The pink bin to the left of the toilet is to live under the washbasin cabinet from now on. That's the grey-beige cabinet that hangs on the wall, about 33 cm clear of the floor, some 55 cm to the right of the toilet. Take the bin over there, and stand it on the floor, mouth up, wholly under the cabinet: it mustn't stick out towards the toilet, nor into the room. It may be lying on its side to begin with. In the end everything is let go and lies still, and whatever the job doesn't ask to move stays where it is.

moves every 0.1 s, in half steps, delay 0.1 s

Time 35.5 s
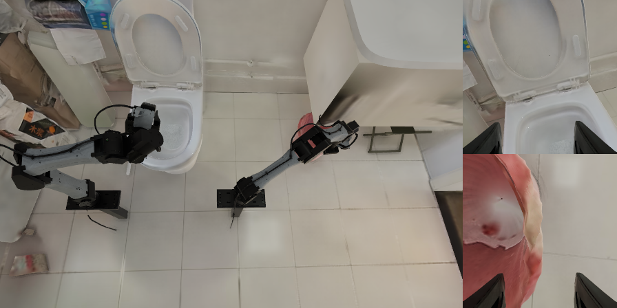C567 R641809386504599512511512401051 L444696368501525597597524493052

R543448445523484476500
R542452463527474468500
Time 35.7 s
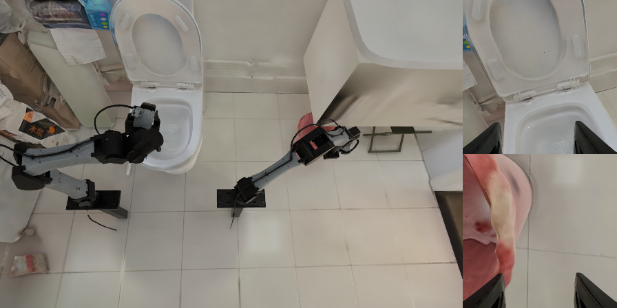C567 R641808380505599514511513401051 L444696368501525597597524493052

R530462483530466463500
R528468493530460459500
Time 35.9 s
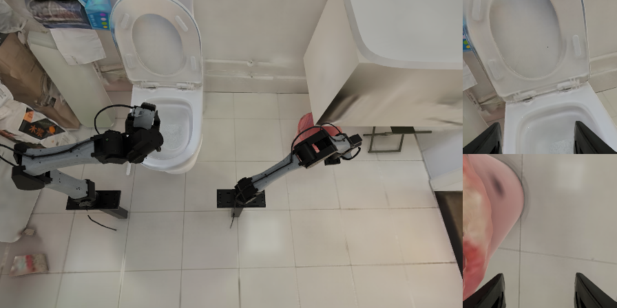C567 R641809374507598517514516402051 L444696368501525597597524493052

R521480496534456452500
R519490496537450446500
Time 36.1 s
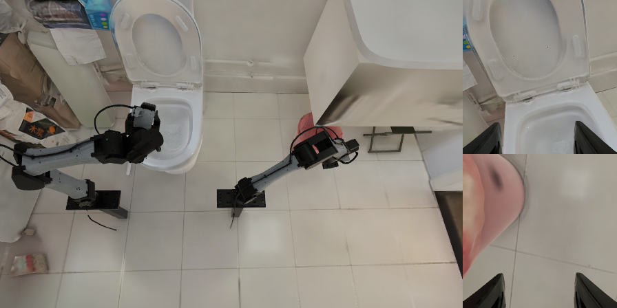C567 R639811372510597522523519405051 L444696368501525597597524493052

R521500498538450440500
R527504509539450434500
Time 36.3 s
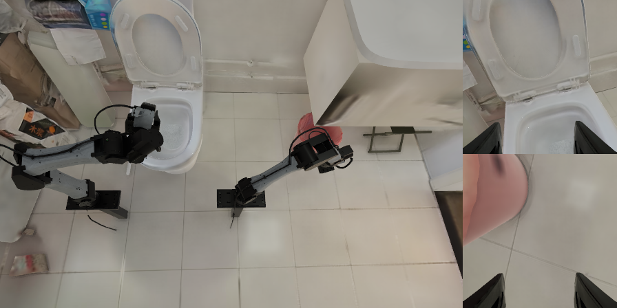C567 R635816369513595529534523409051 L444696368501525597597524493052

R527506530540450428506
R526510546541448426506
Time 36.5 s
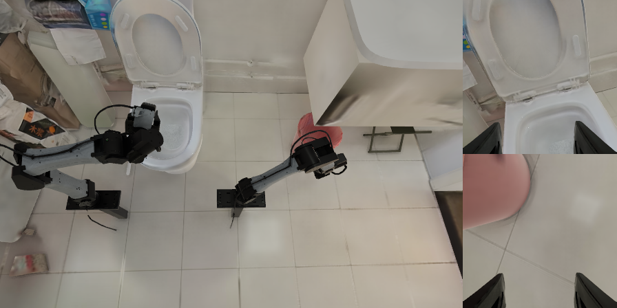C567 R632821367521590539548525416053 L444696368501525597597524493052

R520524555538450428506
R507540558536454432500
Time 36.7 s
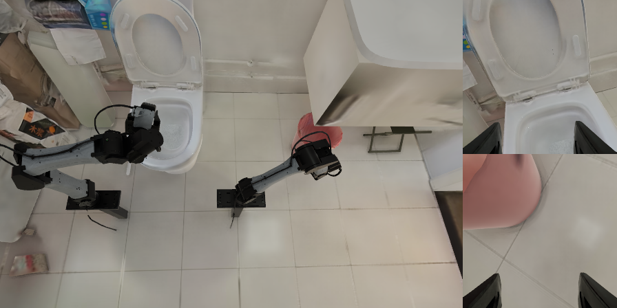C567 R631825370528583549560524424058 L444696368501525597597524493052

R499540567536456432505
R501532578536456428500
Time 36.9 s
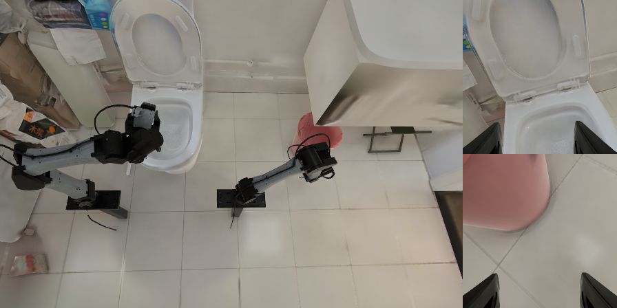C567 R629832371531578554566523429060 L444696368501525597597524493052

R506514595537458424506
R510502604537460424500
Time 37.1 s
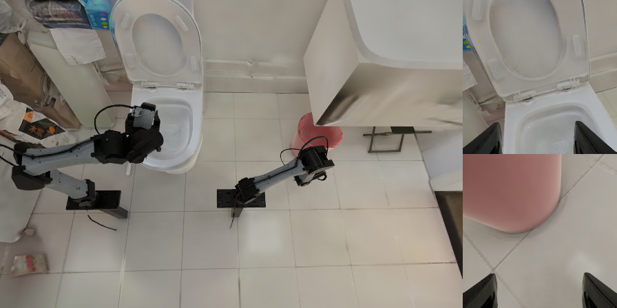C567 R626840375535572561574519436063 L444696368501525597597524493052

R524476594533468433500
R530460577530476443500
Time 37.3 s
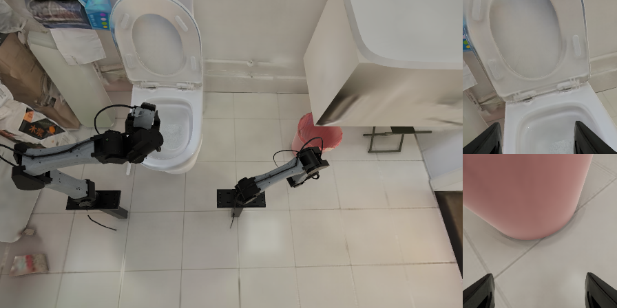C567 R624845381538563568582512444066 L444696368501525597597524493052

R531448551522484459500
R526452532518488471500
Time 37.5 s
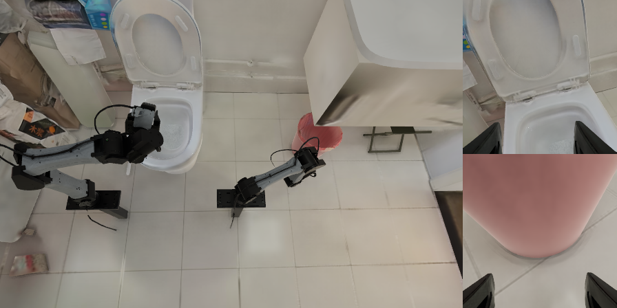C567 R625844387542553574585505448066 L444696368501525597597524493052

R517462520512490480500
R509472516509490485500
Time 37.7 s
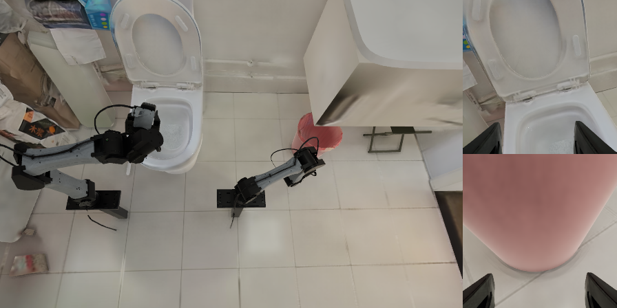C567 R626843387543551575586504449066 L444696368501525597597524493052

R508476512507492487500
R506478511506492489500
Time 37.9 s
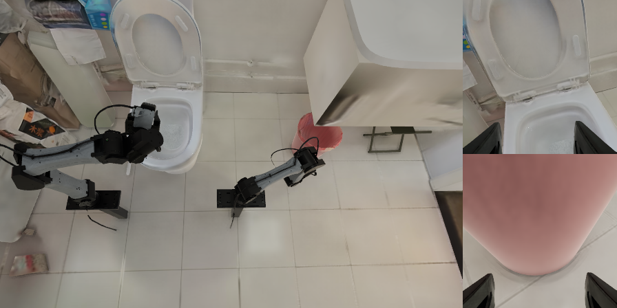C567 R627842388543550575586503449066 L444696368501525597597524493052

R506482509506494491500
R505486507505496493500
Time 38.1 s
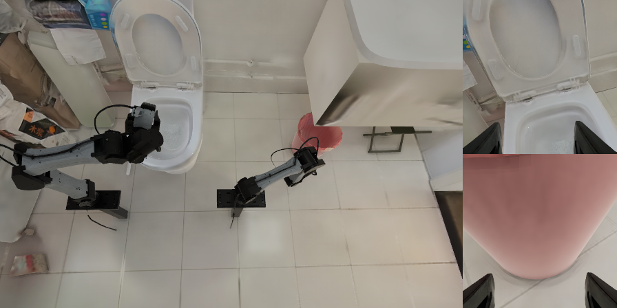C567 R627841389543548577587502451066 L444696368501525597597524493052

R504492503
hold
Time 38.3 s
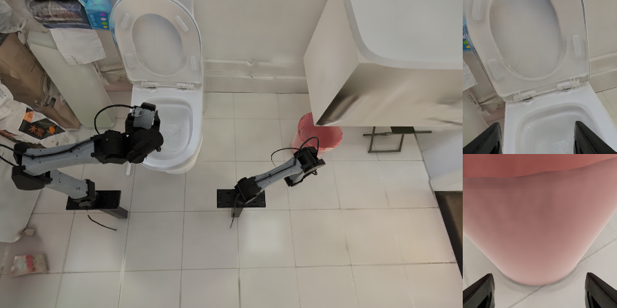C567 R628839390543545578588500452066 L444696368501525597597524493052

R498504498
R498504498
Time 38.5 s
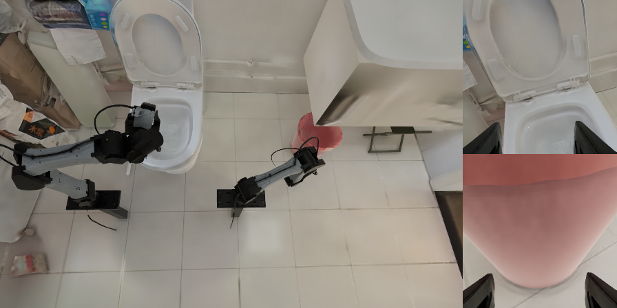C567 R627839390543545579588500452066 L444696368501525597597524493052

R500504498
hold
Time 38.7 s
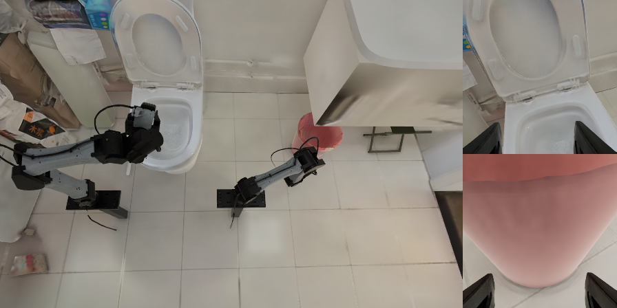C567 R627839390542545579588500453066 L444696368501525597597524493052

hold
R499502504504502499500
R498502510511504494500
R505502525518506491500
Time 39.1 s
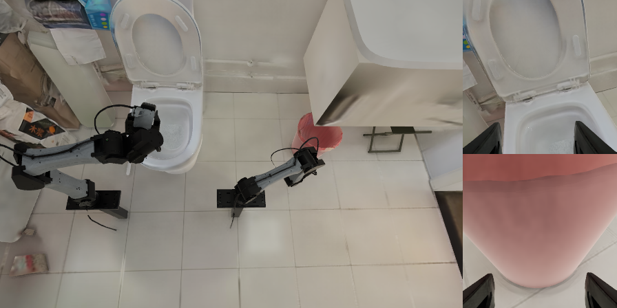C567 R627839390543544579588500452066 L444696368501525597597524493052

R510498541525508488500
R522490555520506492500
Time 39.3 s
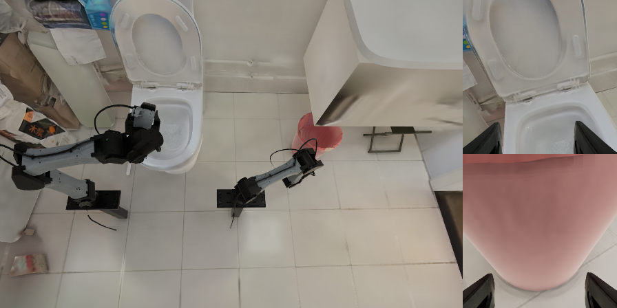C567 R627841391544540580588500452066 L444696368501525597597524493052

R531482559513506494500
R543480561507506497500
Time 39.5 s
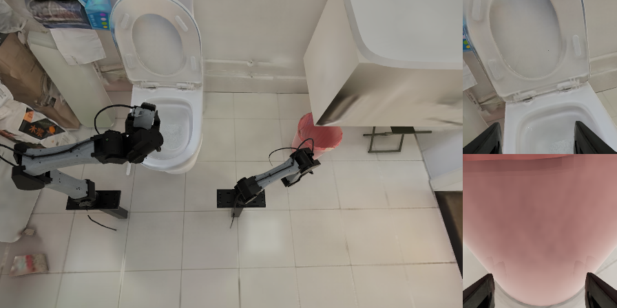C567 R628842396545535582588500452066 L444696368501525597597524493052

R548488566504508501500
R547498572499506504500
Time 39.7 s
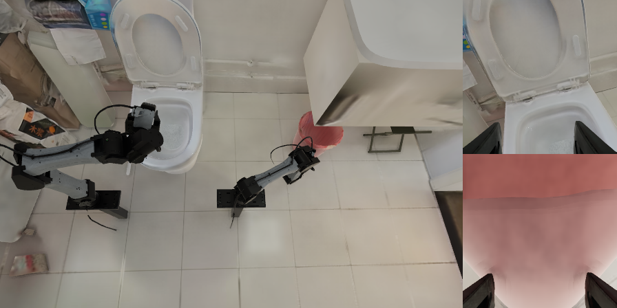C567 R632839400546532583588498452066 L444696368501525597597524493052

R542508575497506507500
R541516571496506509500
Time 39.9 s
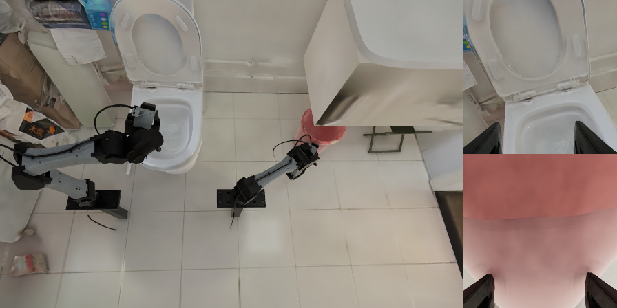C567 R636838407547530583588497452066 L444696368501525597597524493052

R542520569494508511500
R542524569493508513500
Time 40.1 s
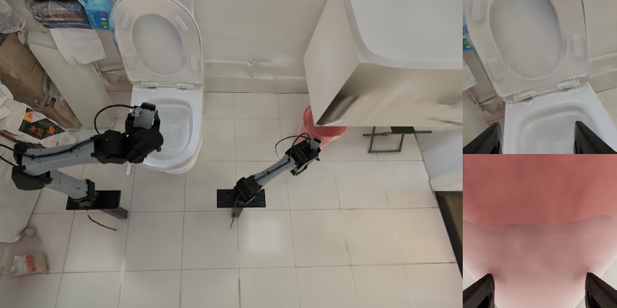C567 R639837414546529584588497452066 L444696368501525597597524493052

R542524569493508513500
R540522567493506513500
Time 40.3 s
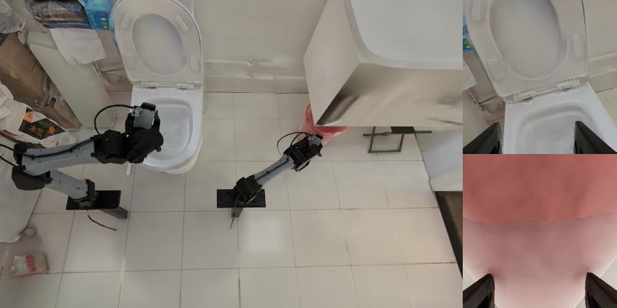C567 R643837420546529584588497452066 L444696368501525597597524493052

R537524560491506513500
R526524544491506513500
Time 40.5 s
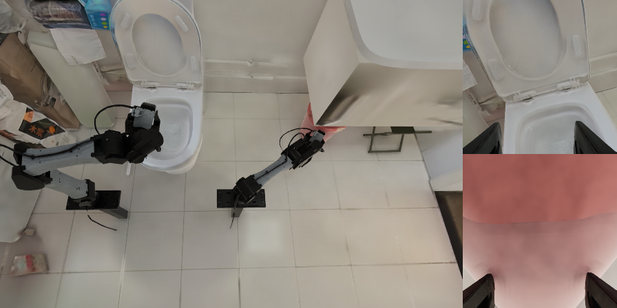C567 R647837427546529584588497452066 L444696368501525597597524493052

R517526530491508513500
R506526513491506513500
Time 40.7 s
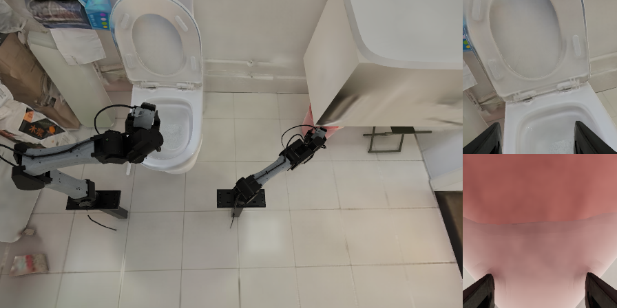C567 R649838430546530584588497452066 L444696368501525597597524493052

R501522504494506511500
R500514500496506509500
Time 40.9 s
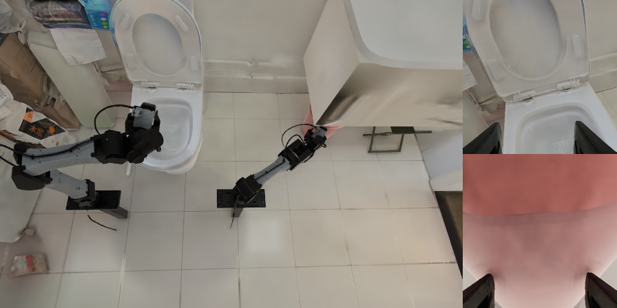C567 R649840431546533583588498452066 L444696368501525597597524493052

R502508500497506506500
R502504502499506504500
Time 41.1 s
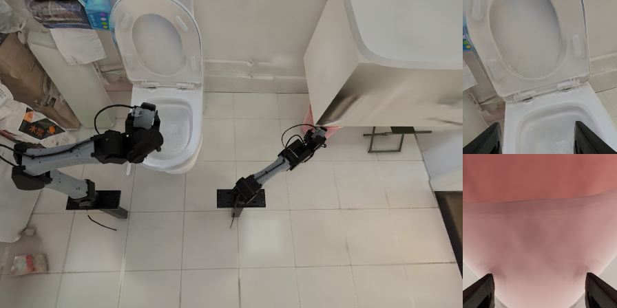C567 R649840431546533582588499452066 L444696368501525597597524493052

R502502502499506504500
hold
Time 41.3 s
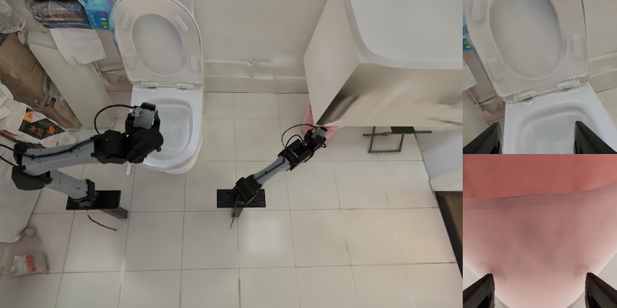C567 R649840431546534582587499451066 L444696368501525597597524493052

hold
hold
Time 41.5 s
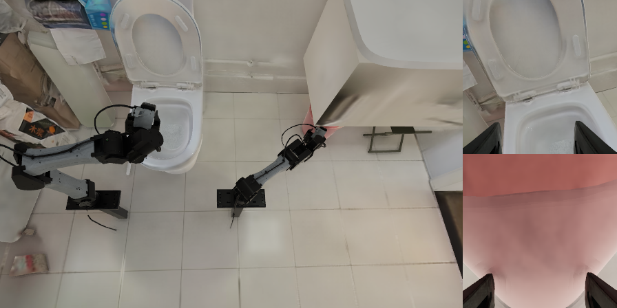C567 R649841431547535581587500450066 L444696368501525597597524493052

R502496500
R502496500
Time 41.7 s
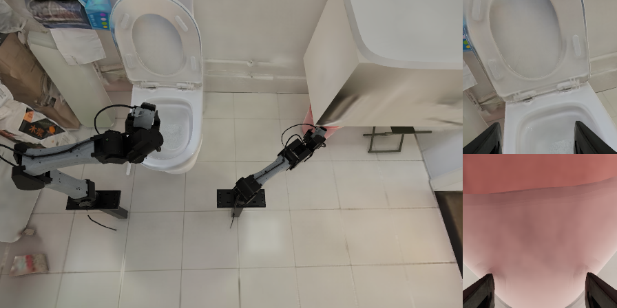C567 R649841431547535581586500449066 L444696368501525597597524493052

R502496500
R502496502
R502496502
R497496495498498500500
R494496489496498501500
R481494464491498504500
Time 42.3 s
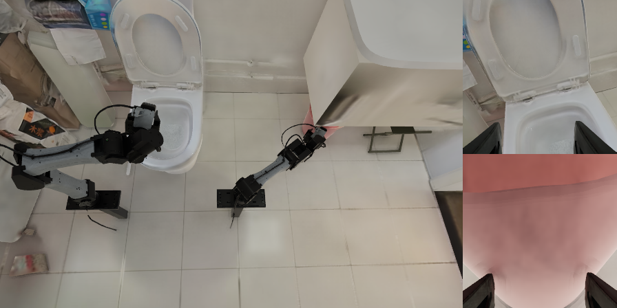C567 R648842430547536581586501449066 L444696368501525597597524493052

R478476447489500504500
R477438432492498498500
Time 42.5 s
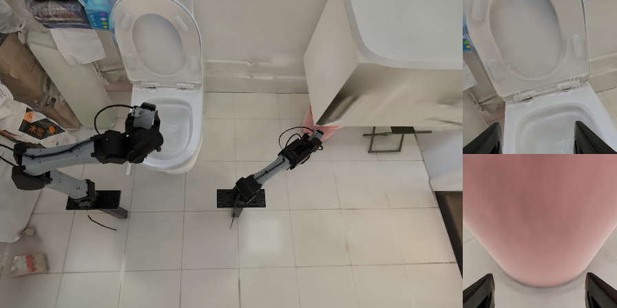C567 R643849425544544578586504449066 L444696368501525597597524493052

R484408426498498489500
R487398420503498484500
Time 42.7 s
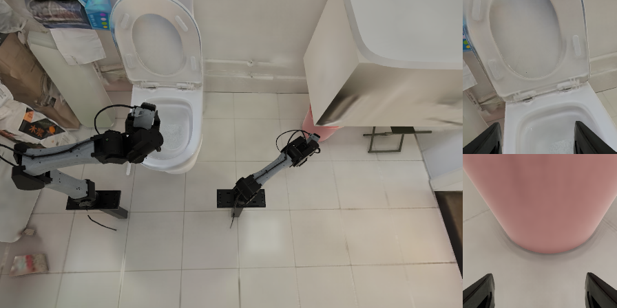C567 R637848417542552575586506448066 L444696368501525597597524493052

R485402422508496481500
R486418444510494482500
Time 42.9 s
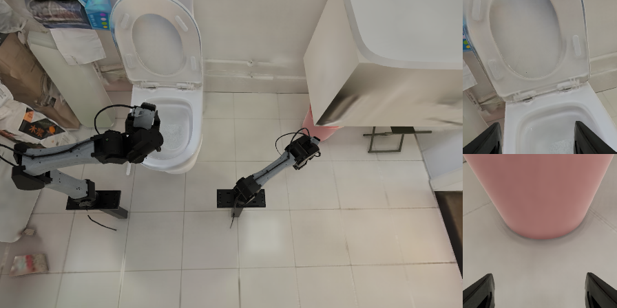C567 R635844411543552574585505447066 L444696368501525597597524493052

R492430466510494482500
R506440491509492483500
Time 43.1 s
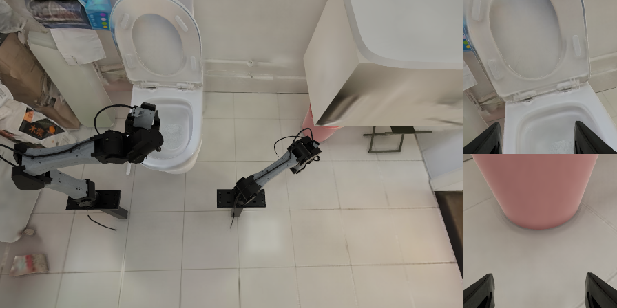C567 R632841404543552574585504447066 L444696368501525597597524493052

R513444505509494483500
R518448510509494485500
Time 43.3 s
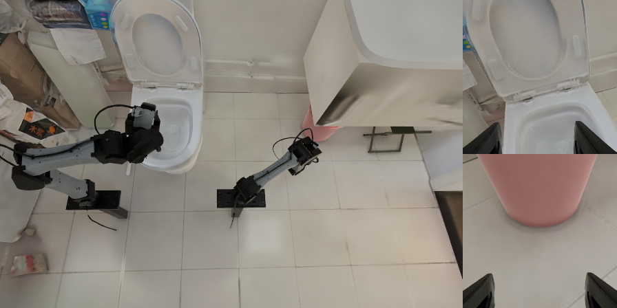C567 R631841403543551574585504448066 L444696368501525597597524493052

R519452508507496487500
R515458505506496489500
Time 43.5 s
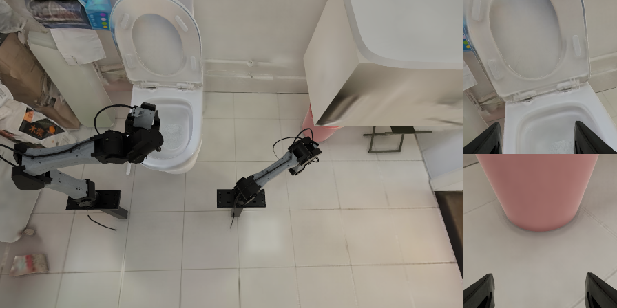C567 R631839404544550575585503448066 L444696368501525597597524493052

R515460505506496491500
R515464505506496491500
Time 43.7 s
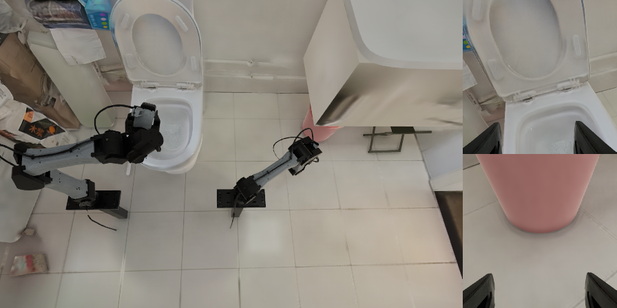C567 R632838404544549575586502449066 L444696368501525597597524493052

R511476504503498494500
R502492500
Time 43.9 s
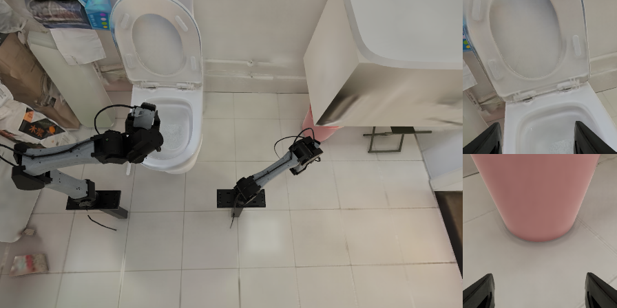C567 R633835404545546577586501449066 L444696368501525597597524493052

R494504499
R494508499
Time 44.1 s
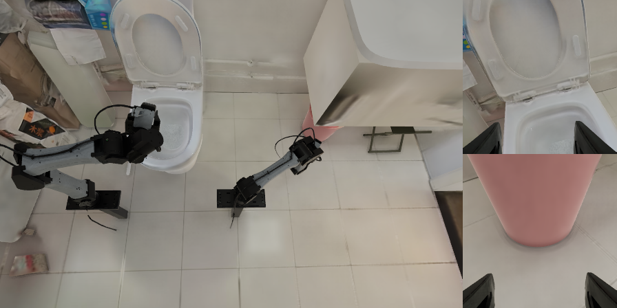C567 R634833405545545577586500450066 L444696368501525597597524493052

R496506499
R498506500
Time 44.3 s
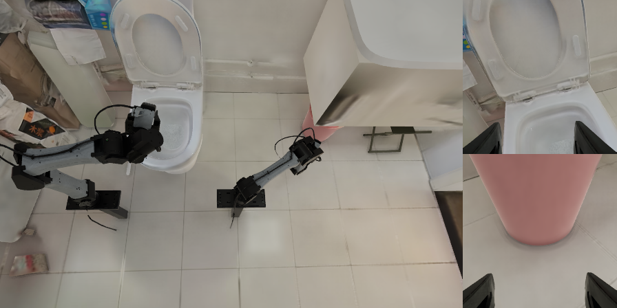C567 R634834404545545577586500450066 L444696368501525597597524493052

R498506500
R498506500
R498506500
R498506500
R498506500
R498506498
R498506498
R500504498
R498504500
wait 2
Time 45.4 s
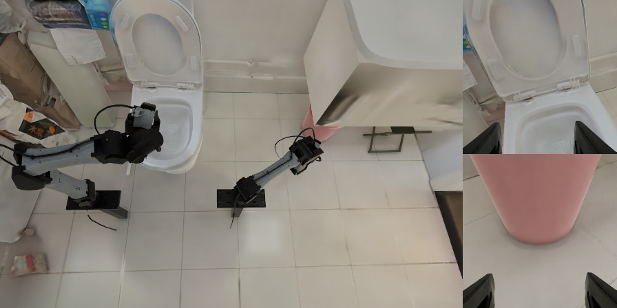C567 R633834404545546577586500450066 L444696368501525597597524493052

hold
hold
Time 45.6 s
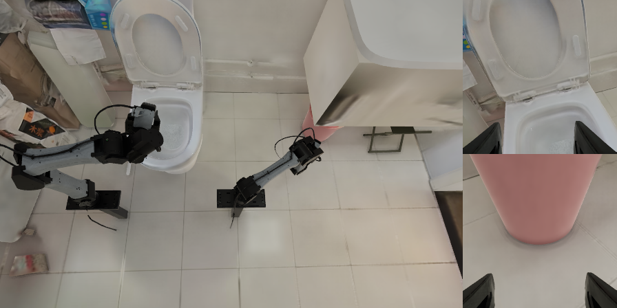C567 R633834404545546577586500450066 L444696368501525597597524493052

hold
hold
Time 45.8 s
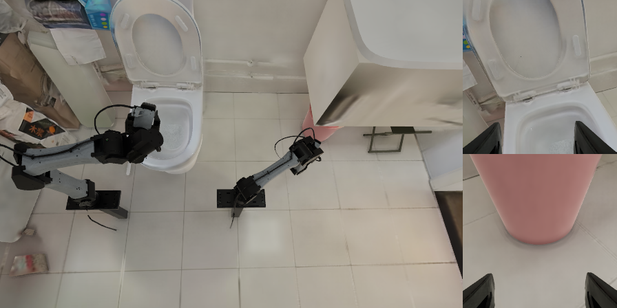C567 R633834404545546577586500450066 L444696368501525597597524493052

hold
hold
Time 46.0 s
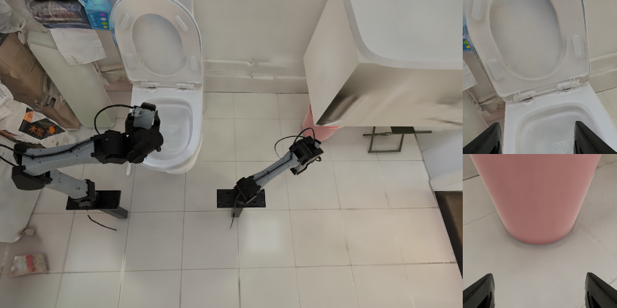C567 R633834404545546577586500450066 L444696368501525597597524493052

done
